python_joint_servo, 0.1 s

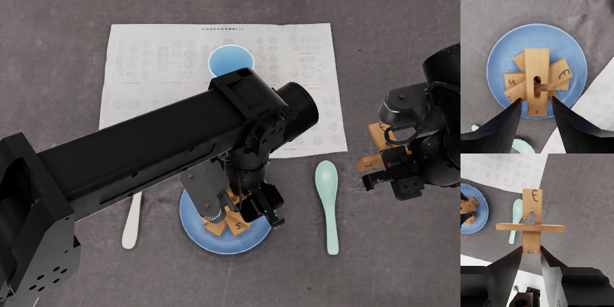R joints 13 73 68 -73 -1 -2, 237 -246 158, 19 7 -98, 25 -97 -2, 27. L joints -54 128 108 -71 -1 -170, 265 -41 44, 0 1 -100, 88 47 0, 45. Camera -7 -15 712, 45 -1 -89, -1 -100 1
right.servo_j([0.226, 1.277, 1.187, -1.265, -0.018, -0.032])
right.gripper.move(0.027)
left.servo_j([-0.935, 2.238, 1.888, -1.232, -0.011, -2.973])
left.gripper.move(0.045)

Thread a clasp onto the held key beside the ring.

right.gripper.move(0.000)
left.gripper.move(0.001)
